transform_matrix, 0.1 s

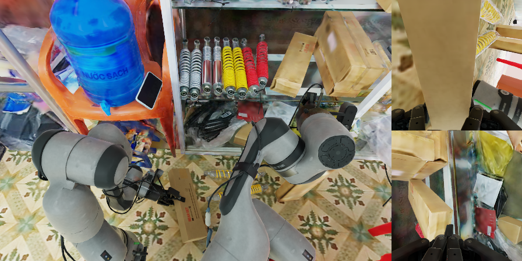R 364 -405 564, 80 -25 -55, -54 11 -83, 0. L 186 35 82, -20 -85 -48, 12 -50 86, 53. Camera -119 -43 1143, 56 0 -83, -1 -100 -1
right matrix: -0.264 -0.543 0.797 0.364 -0.963 0.108 -0.245 -0.405 0.047 -0.833 -0.552 0.564; gripper: 0.000
left matrix: 0.972 0.116 -0.205 0.186 -0.120 -0.505 -0.855 0.035 -0.202 0.855 -0.477 0.082; gripper: 0.053

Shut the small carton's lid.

right matrix: -0.291 -0.502 0.814 0.367 -0.957 0.153 -0.248 -0.409 0.000 -0.851 -0.525 0.562
left matrix: 0.971 0.129 -0.201 0.189 -0.115 -0.483 -0.868 0.027 -0.209 0.866 -0.455 0.076; gripper: 0.012
